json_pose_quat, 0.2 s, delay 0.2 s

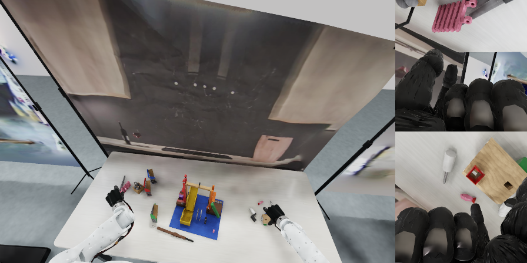R 414 -489 76, 3 9 -100, -100 -5 -4, 62, tips -23 -104 189, -22 -182 188, -4 -125 121, 9 -127 110, 20 -126 101. L 497 475 138, 85 -16 -50, 28 94 18, 15, tips 6 128 182, 0 161 181, 1 125 124, 13 124 111, 23 124 101. Camera -57 -39 1274, 71 3 -71, 5 -100 1
{"right": {"position": [0.414, -0.489, 0.076], "rotation": [0.042, -0.724, 0.689, 0.018], "gripper": 0.062, "thumb": [-0.023, -0.104, 0.189], "index": [-0.022, -0.182, 0.188], "middle": [-0.004, -0.125, 0.121], "ring": [0.009, -0.127, 0.110], "little": [0.020, -0.126, 0.101]}, "left": {"position": [0.497, 0.475, 0.138], "rotation": [0.499, 0.171, 0.850, 0.008], "gripper": 0.015, "thumb": [0.006, 0.128, 0.182], "index": [0.000, 0.161, 0.181], "middle": [0.001, 0.125, 0.124], "ring": [0.013, 0.124, 0.111], "little": [0.023, 0.124, 0.101]}}

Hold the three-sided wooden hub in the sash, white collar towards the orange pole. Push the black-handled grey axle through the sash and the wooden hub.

{"right": {"gripper": 0.065, "index": [-0.021, -0.181, 0.188], "little": [0.020, -0.126, 0.100]}, "left": {"position": [0.464, 0.498, 0.100], "rotation": [0.449, 0.087, 0.889, 0.008], "gripper": 0.018, "thumb": [0.007, 0.128, 0.182], "index": [0.000, 0.160, 0.181]}}
